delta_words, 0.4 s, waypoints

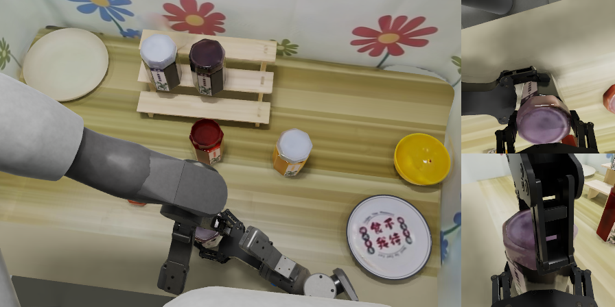R -48 846 136, -83 23 50, 51 0 86, 71. L -52 784 134, 0 100 -1, -95 0 31, 71. Camera 892, 0 94 34, 100 0 0

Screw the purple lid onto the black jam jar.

R down 1 near 1 tipaway 0 close 13 L near 1 cw 3 close 13
